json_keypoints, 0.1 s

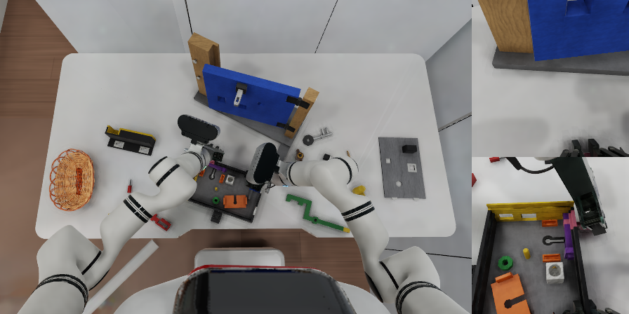R 315 -32 24, 17 47 -87, 94 -34 -1, 8. L 398 74 24, 43 -20 -88, -38 -92 2, 13. Camera 147 19 872, 25 -1 -97, -2 -100 1
{"right": {"points": [295.2, -88.3, 128.4, 302.0, -27.0, 24.6, 328.3, -36.6, 24.4]}, "left": {"points": [345.4, 97.7, 129.9, 391.3, 58.9, 24.7, 403.8, 89.3, 24.1]}}

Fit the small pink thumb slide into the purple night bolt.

{"right": {"points": [295.3, -88.5, 128.4, 305.8, -28.4, 24.5, 324.6, -35.3, 24.4]}, "left": {"points": [341.6, 100.5, 131.1, 390.2, 67.5, 26.1, 397.9, 86.0, 25.7]}}
